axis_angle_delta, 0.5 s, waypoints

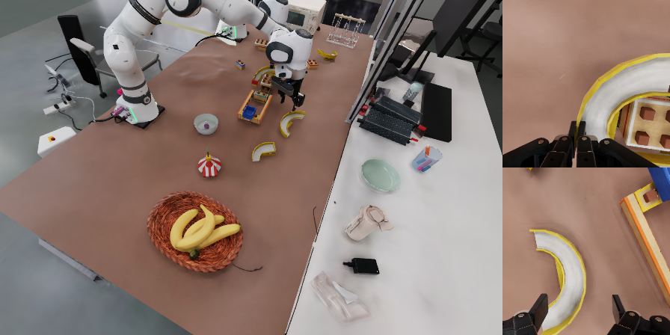R 664 -207 111, 0 0 -100, -94 35 0, 75. L 439 132 89, 0 1 -100, 24 -97 -1, 4. Camera 851 -1151 851, -20 55 -81, 90 43 7

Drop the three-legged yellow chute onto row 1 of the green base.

right position: 0.0 0.0 0.0; gripper: 7.4
left position: 0.1 -0.5 -1.0; rotation: -0.58 0.18 0.79 1.3; gripper: 0.0
